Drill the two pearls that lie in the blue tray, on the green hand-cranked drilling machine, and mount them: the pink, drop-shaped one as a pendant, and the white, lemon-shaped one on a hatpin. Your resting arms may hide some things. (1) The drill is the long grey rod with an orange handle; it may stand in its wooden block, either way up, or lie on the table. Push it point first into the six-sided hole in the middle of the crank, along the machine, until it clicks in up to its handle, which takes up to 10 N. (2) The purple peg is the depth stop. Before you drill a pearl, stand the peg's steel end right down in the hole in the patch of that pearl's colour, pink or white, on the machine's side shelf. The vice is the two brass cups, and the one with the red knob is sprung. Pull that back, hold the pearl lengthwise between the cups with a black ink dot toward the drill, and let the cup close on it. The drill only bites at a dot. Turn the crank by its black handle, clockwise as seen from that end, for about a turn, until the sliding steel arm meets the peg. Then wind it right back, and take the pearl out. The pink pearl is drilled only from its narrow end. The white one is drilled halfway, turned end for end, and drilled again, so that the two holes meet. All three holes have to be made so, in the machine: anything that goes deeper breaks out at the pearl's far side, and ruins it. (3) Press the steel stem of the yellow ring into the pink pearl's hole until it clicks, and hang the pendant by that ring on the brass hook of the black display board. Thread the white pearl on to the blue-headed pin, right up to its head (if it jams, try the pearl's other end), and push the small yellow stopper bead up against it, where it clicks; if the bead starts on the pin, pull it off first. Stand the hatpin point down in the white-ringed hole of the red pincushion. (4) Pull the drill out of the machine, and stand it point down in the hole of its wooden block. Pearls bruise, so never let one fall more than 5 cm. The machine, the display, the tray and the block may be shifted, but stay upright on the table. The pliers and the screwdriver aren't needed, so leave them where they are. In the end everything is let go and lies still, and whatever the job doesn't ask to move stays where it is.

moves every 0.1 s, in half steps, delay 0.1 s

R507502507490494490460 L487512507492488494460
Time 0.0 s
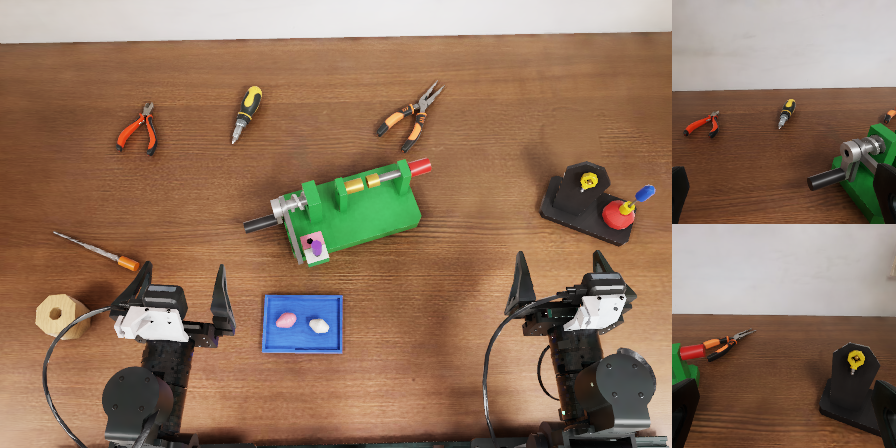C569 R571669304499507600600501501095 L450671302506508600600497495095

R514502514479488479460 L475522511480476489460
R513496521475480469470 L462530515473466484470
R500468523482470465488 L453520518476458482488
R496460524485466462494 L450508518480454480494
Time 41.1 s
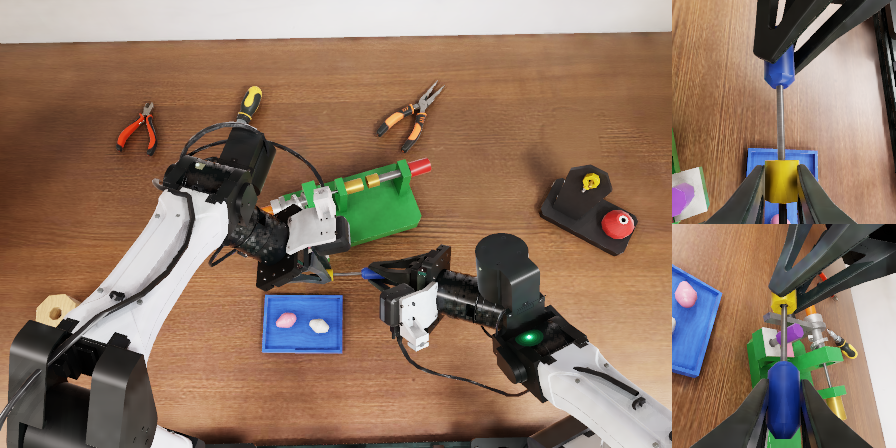C569 R510680301415538536499431572016 L496682300566573481504472404017

L458500503506502506500
L455500503506502506500
L456500504506502506500
L459500504507502504500
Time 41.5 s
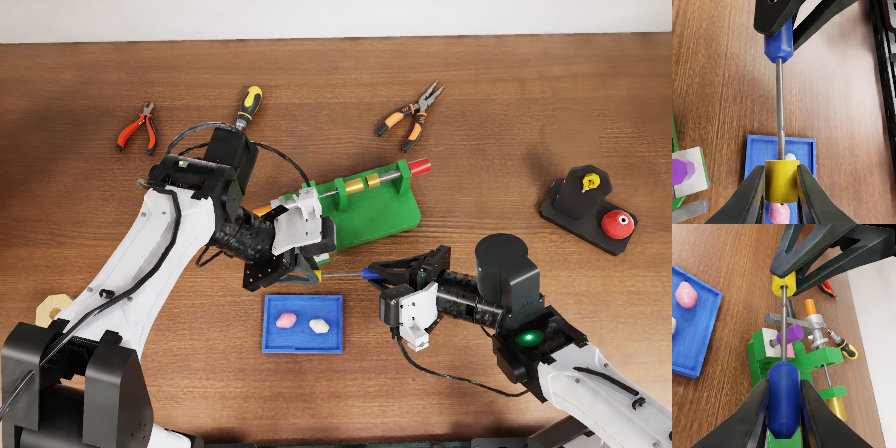C569 R510680301415538536499431572016 L492681300566572481504472404017

L465500504507502504500
L467500504507502504500
L467498504506502506500
L467498504506502503500
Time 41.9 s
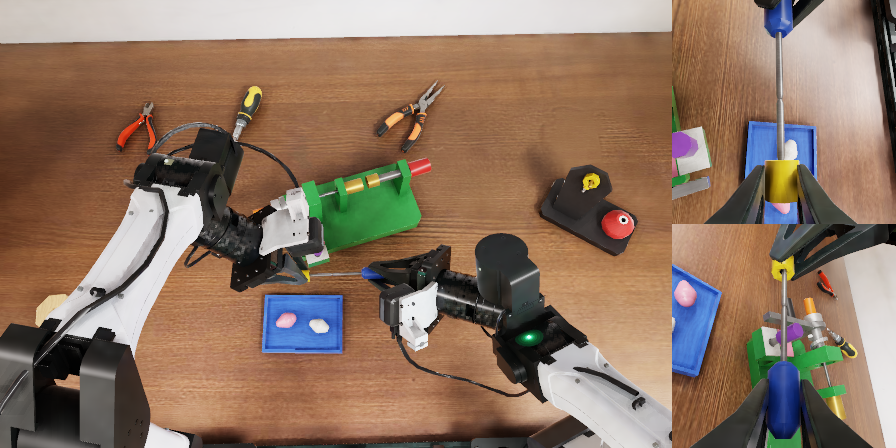C569 R511680301415538536499431572016 L488682300566573481504472404017

L475496506506500503500
L483494506507500501500
L490494504
L490492504
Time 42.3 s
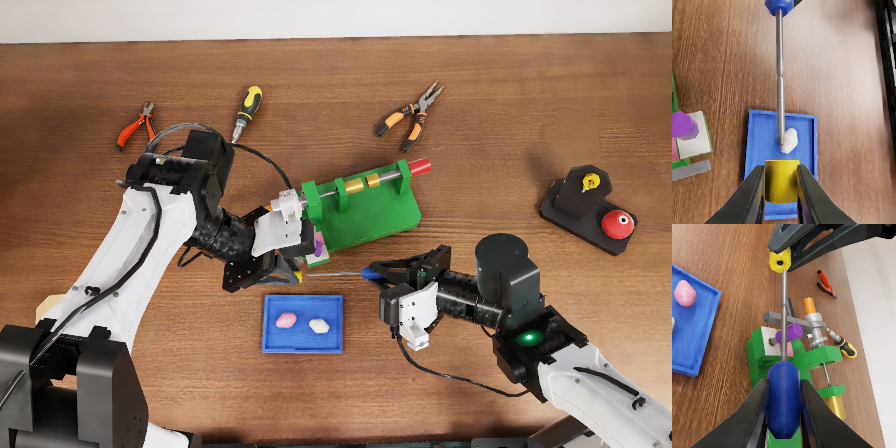C569 R511680301415538536499431572016 L486682300564574481504472404017

L491490506
L491490506
L491490506
L494492506
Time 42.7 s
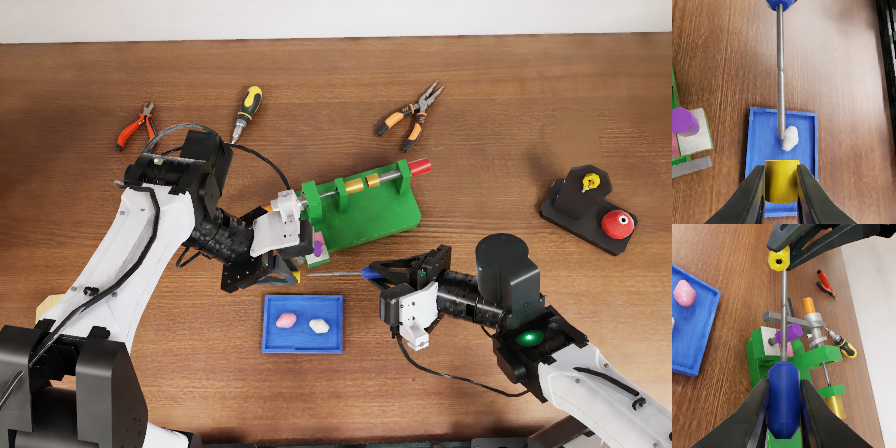C569 R511680301415538536499430572016 L485682300564574482504473404017

L499494504
L500494503
L500496503
L500496503
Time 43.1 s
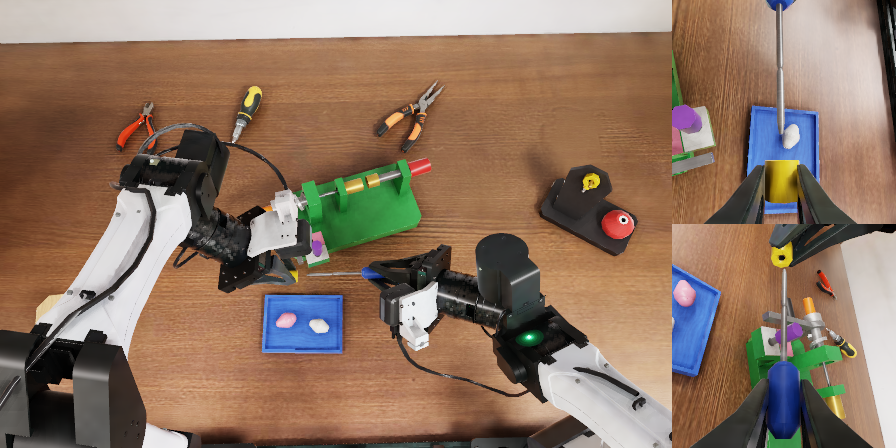C569 R511680301415538536499430572016 L485682300564575483504474404017

L500498503
L500498503
L500498503
L500498503
L500498503
L500498503
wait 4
R520508503493504501490 L476516498504498499500
R541516507486512503490 L452534497510494499500
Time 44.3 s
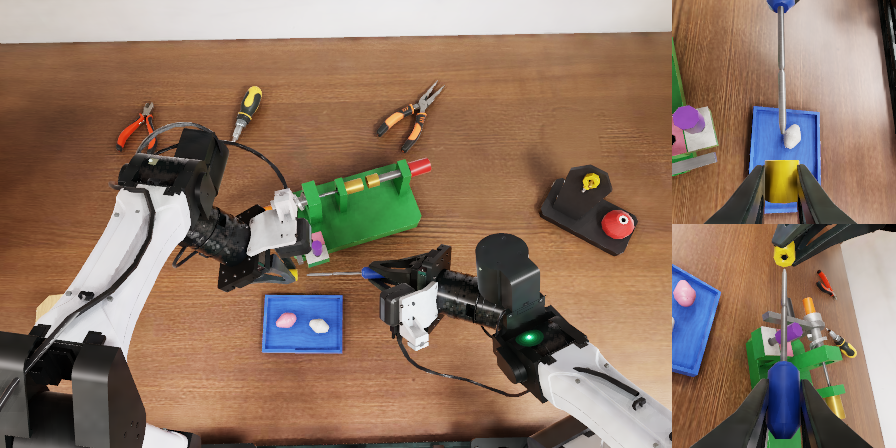C569 R511680301415538537500430572016 L484681301564575484504475403017

R549522504479514504490 L438548488511492500500
R547534496472512506490 L439560481511494500500
R544538493469512506490 L441568480514496500500
R542540492467512507490 L445570479514496500500
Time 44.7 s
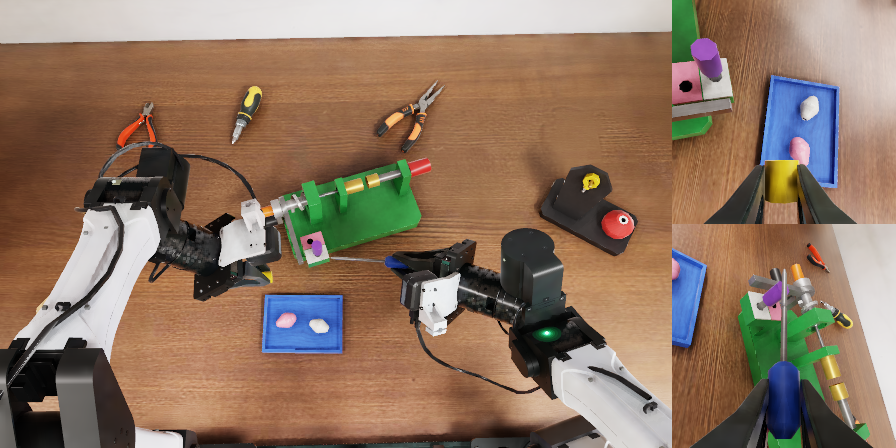C569 R520682305419540543509435576016 L474688301566575494511482402017

R541540493466514508490 L445572476514496500500
R541542493466514508490 L446572477514496500500
R540546492465514510490 L446572477513494499500
R541550490463514508490 L456578476513496499500
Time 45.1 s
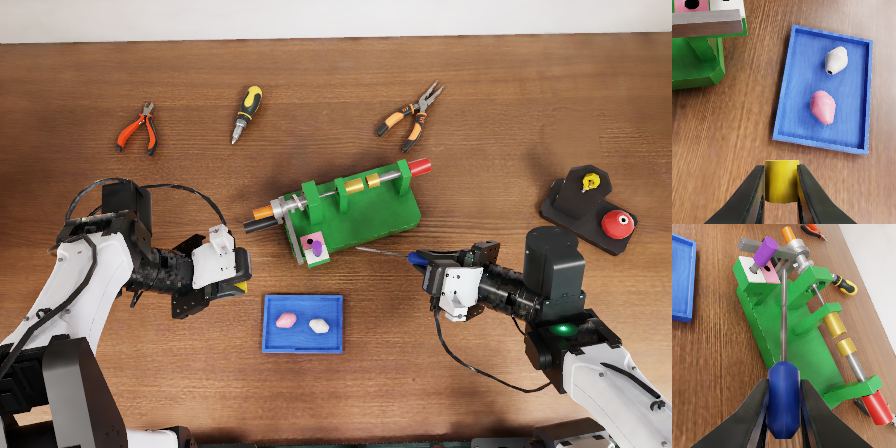C569 R528685308423543547519445581016 L463698300565575506518492402017

R541550490462514510490 L466586474508498497500
R537546492465514510490 L475588472504498496500
R544544496463518511490 L490572470
R554546500459520513490 L504552473494502494500
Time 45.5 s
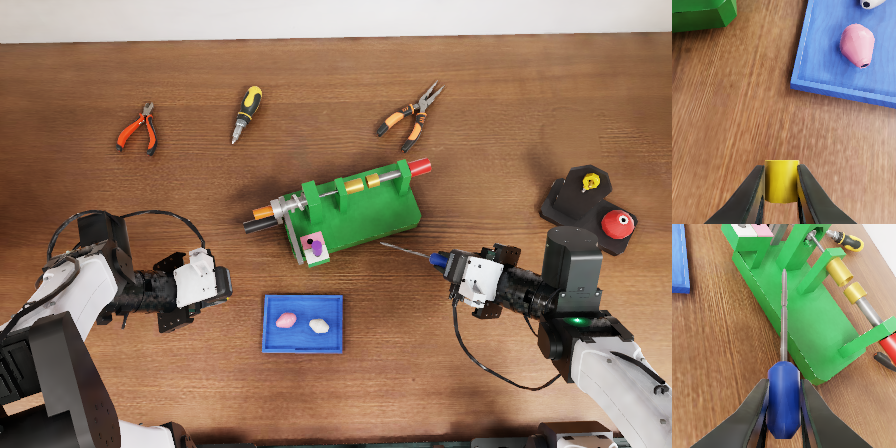C569 R537692309428549549530459586016 L455709300564575516522502403017

R561546504458524514490 L511536477494504494500
R561536516463524514490 L511532480492502494500
R559532520467524513490 L513528479492502494500
R555532519467522513490 L513524479492500494500
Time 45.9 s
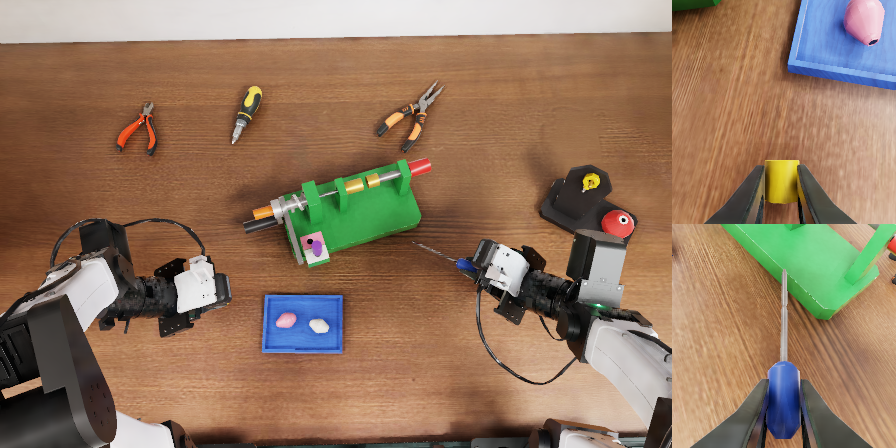C569 R549701310434557548547481586016 L455713300564575516521503402017

R535522513476514510490 L513522479493500496500
R521524510482510510490 L511520477492500494500
R516530507486508508490 L511518477492500494500
R514534506483508508490 L513518479492500494500
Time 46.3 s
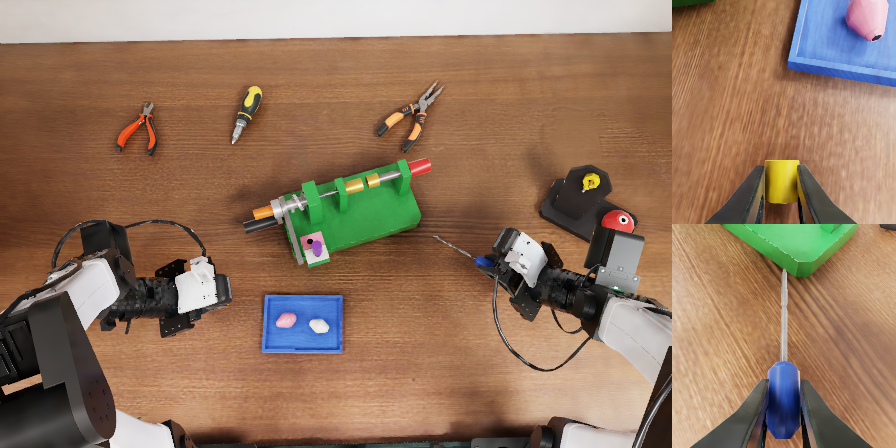C569 R556706312437562547556494583016 L455714300564575516521503402017

R513530507487508507490 L513518479492500494500
R510522510490506507490 L511514483493500496500
R507516507491504506490 L507506490
R503514506494502503490 L506500497
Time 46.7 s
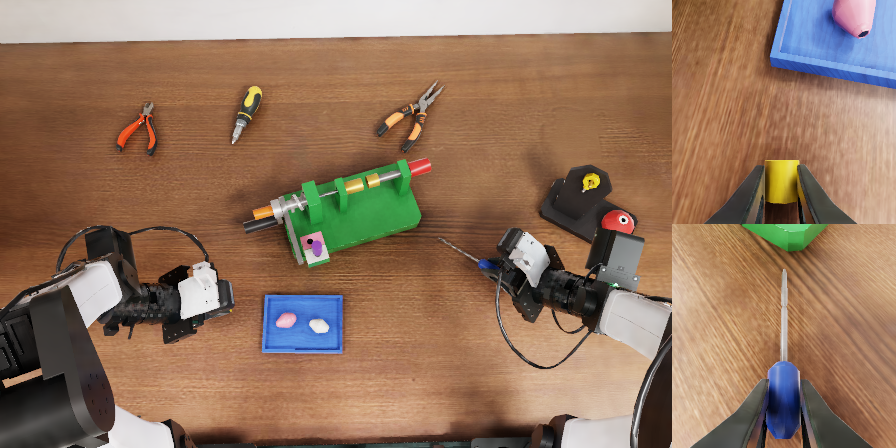C569 R559710312438563546559500580016 L456716297565575514521500402017

R500516506 L504500499
R499518504
R497522497493500504490
R496522496493500504490
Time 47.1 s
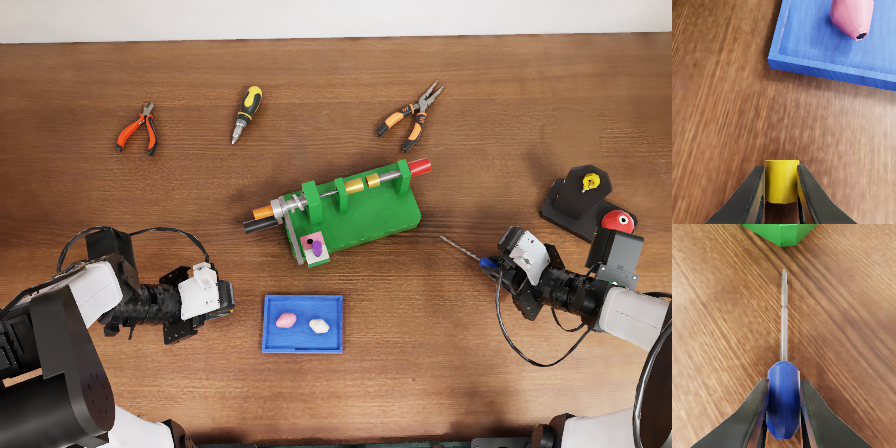C569 R559712314438563547560499580016 L456716297565574514521499402017

R496520496494500503490
R496516496494500503490
R496514493493500504490
R494514491493500504490
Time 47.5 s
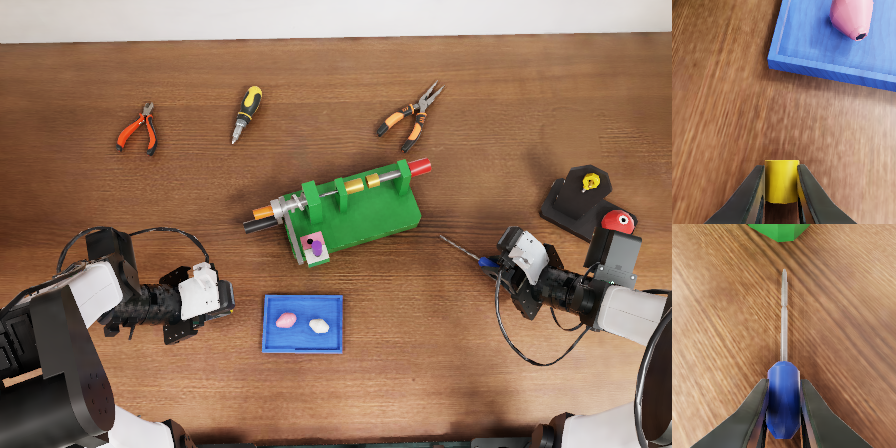C569 R560713314438563547560499580016 L456716297565574514521499402017

R494514491493500504490
R496512493494500503490
R496510493
R496504496
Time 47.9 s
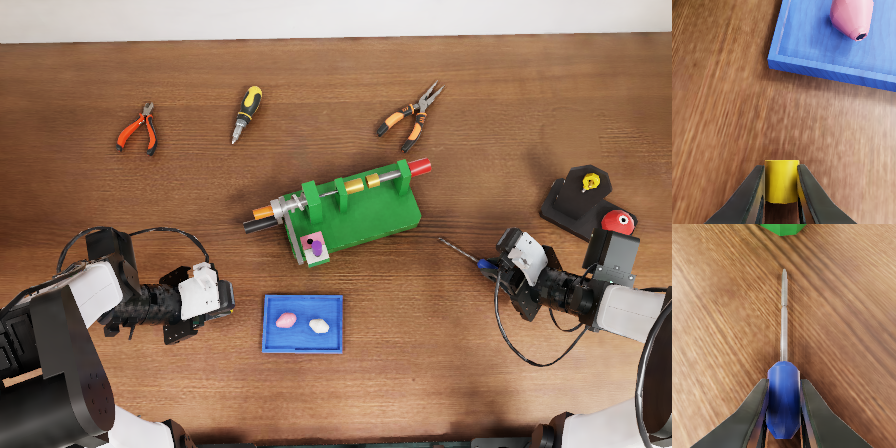C569 R559714314438563546560501580016 L456716297565574514521499402017

R496504496
R497502497
R499502496
hold
hold
R497500497
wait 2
R500500497499500501514 L500500500500500500514
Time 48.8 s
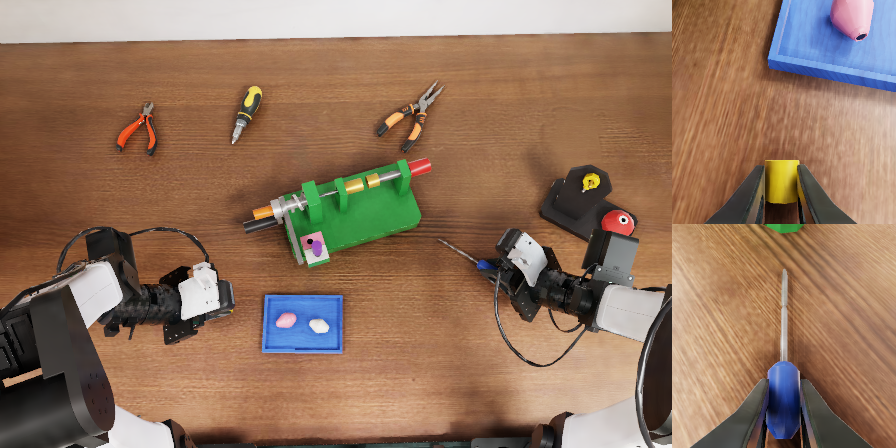C569 R559715313438563546560502580016 L456716297565574514522499402017

hold
L500500500500500500496
R499500499500500500490 L500500500500500500490
R499500499500500500490 L500500500500500500495
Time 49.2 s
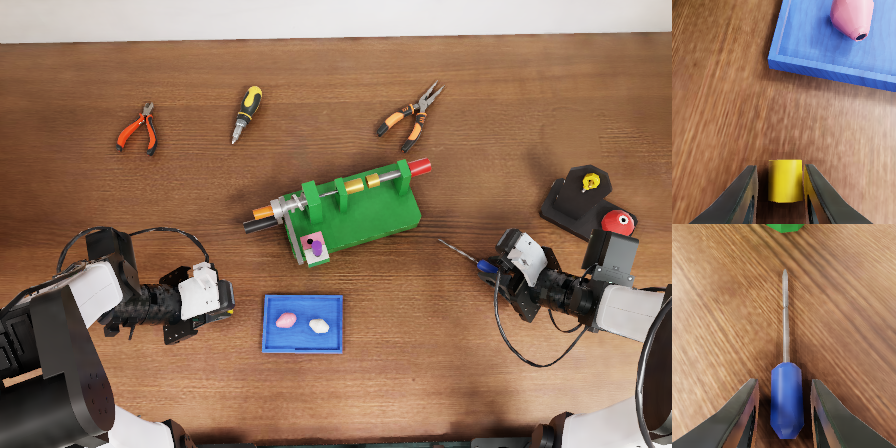C569 R559715313438563546560502580027 L456716297565574514522499402022

R499500499500500500495
hold
hold
hold
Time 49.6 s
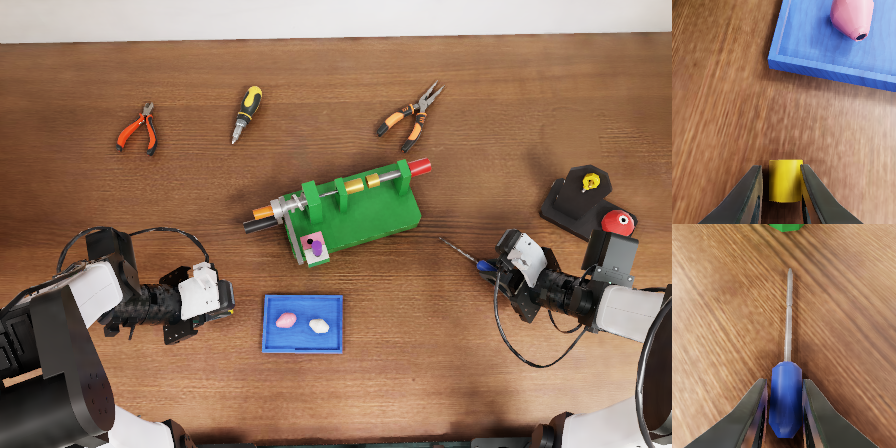C569 R559715313438564545560502580019 L456716297565574514522499402020

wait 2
R500498503501500501513 L500500500500500500513
R500498503501500501513 L500500500500500500513
R500498503501500501506 L500500500500500500506
hold
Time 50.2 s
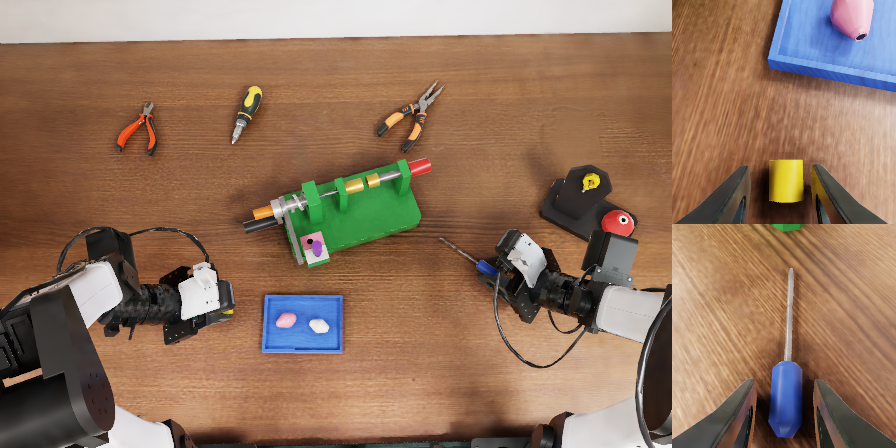C569 R559715313437563545560503580032 L456716297565574514522499402032

hold
hold
hold
hold
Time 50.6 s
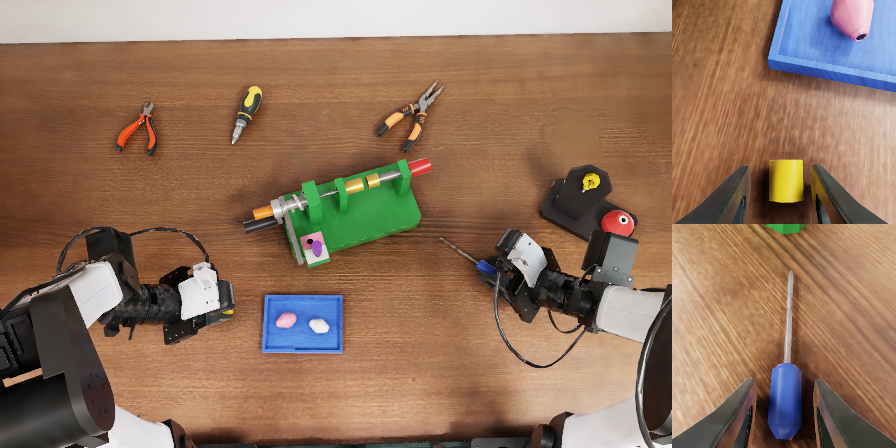C569 R559715313437563546560502580032 L456716297565574514522499402032

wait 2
R500476503492504503512 L513466496500510503518
R499452504483508508512 L527432493500520506518
R500442523482514510506 L548426500508530511509
R504444544484518510500 L557436514518536518500
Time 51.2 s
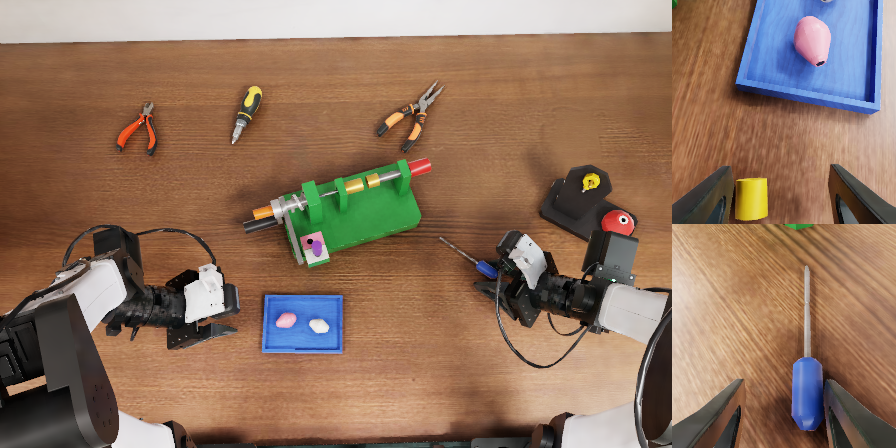C569 R558713311435565540562514577043 L460711294567574506515494401049

R501458538484516510500 L551460506513528516500
R497466534480516511500 L552466499507526516500
R494470534476518513500 L558466499506528517500
R494472534479516510500 L552466502507526516500
